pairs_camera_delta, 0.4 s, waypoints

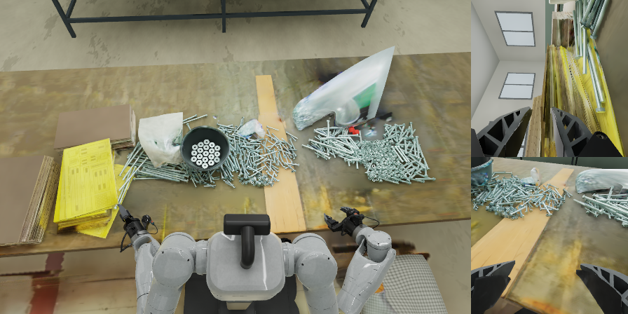R 430 244 1214, -32 -34 89, 92 -31 21, 79. L -509 225 1240, -62 -67 40, -2 53 85, 23. Camera 1300, 2 -53 -85

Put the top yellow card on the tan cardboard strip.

L: position x=-22 y=-24 z=+14 rotation rx=-0.1 ry=+0.1 rz=-0.1 grip=-7
